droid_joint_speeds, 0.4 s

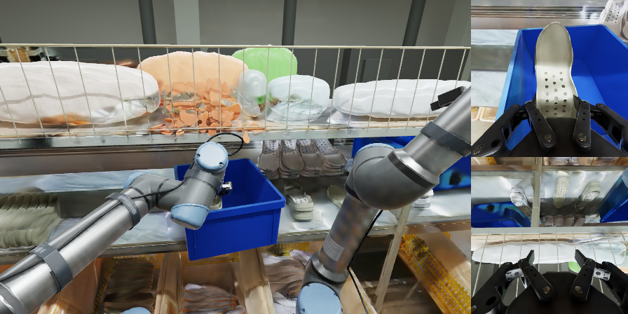R joints -31 -78 19 11 -43 40, 153 -625 465, 86 1 -51, 0 100 2, 87. L joints -122 -52 -122 -58 113 -28, 288 34 155, 68 3 -73, 5 -100 0, 71. Camera -456 39 586, 92 -12 -36, -13 -99 0

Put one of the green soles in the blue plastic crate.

[0.00, 0.00, 0.00, 0.00, 0.00, 0.00, 0.00, 0.39, -0.31, -0.08, -0.11, -0.37, 0.02, 0.64]
